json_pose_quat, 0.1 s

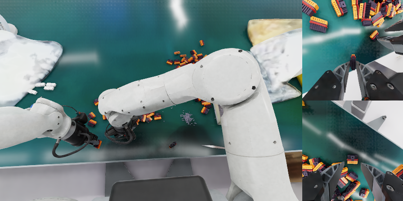R 299 113 50, 0 0 -100, -50 87 0, 44. L 244 242 62, -9 -33 -94, -23 -91 34, 14. Camera 85 10 713, 48 -3 -88, -6 -100 0
{"right": {"position": [0.299, 0.113, 0.050], "rotation": [0.000, -0.257, 0.966, 0.000], "gripper": 0.044}, "left": {"position": [0.244, 0.242, 0.062], "rotation": [0.173, 0.977, -0.122, -0.025], "gripper": 0.014}}

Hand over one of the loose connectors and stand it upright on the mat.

{"right": {"position": [0.299, 0.113, 0.043], "rotation": [-0.001, -0.257, 0.966, -0.002]}, "left": {"position": [0.241, 0.244, 0.060], "rotation": [0.129, 0.983, -0.128, -0.020], "gripper": 0.007}}
